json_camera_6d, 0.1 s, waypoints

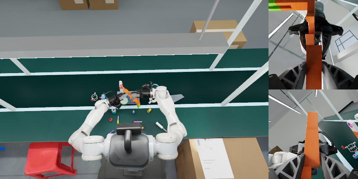R -30 42 1228, -100 3 -1, -1 -34 94, 24. L -56 28 1223, 87 -46 -16, 1 -32 95, 24. Camera 1395, -1 -50 -86
{"right": {"position": [-0.030, 0.042, 1.228], "rotation": [-0.025, -0.942, -0.335, -0.014, -0.335, 0.942], "gripper": 0.024}, "left": {"position": [-0.056, 0.028, 1.223], "rotation": [0.485, 0.828, 0.280, 0.007, -0.323, 0.946], "gripper": 0.024}}

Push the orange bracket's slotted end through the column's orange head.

{"right": {"position": [-0.030, 0.042, 1.229], "rotation": [-0.023, -0.942, -0.335, -0.020, -0.335, 0.942], "gripper": 0.037}, "left": {"position": [-0.056, 0.028, 1.222], "rotation": [0.484, 0.831, 0.276, 0.011, -0.321, 0.947], "gripper": 0.000}}
